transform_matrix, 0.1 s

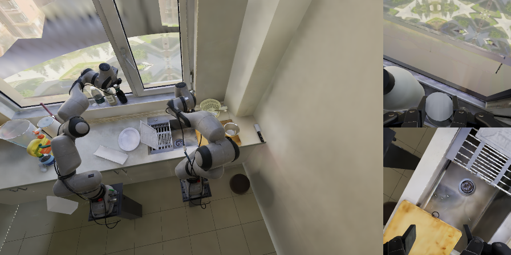R 374 -351 340, 0 -1 -100, 86 51 -1, 67. L 842 198 373, 49 16 -86, 37 -93 3, 37. Camera -376 -274 1322, 56 -10 -82, -18 -98 0
right matrix: -0.506 0.863 -0.003 0.374 0.863 0.506 -0.007 -0.351 -0.005 -0.006 -1.000 0.340; gripper: 0.067
left matrix: 0.791 0.370 0.487 0.842 0.334 -0.928 0.163 0.198 0.513 0.034 -0.858 0.373; gripper: 0.037

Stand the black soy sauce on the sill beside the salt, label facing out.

right matrix: -0.506 0.863 -0.004 0.374 0.863 0.506 -0.008 -0.350 -0.005 -0.008 -1.000 0.340; gripper: 0.066
left matrix: 0.790 0.362 0.494 0.842 0.311 -0.932 0.186 0.200 0.528 0.006 -0.849 0.382; gripper: 0.000
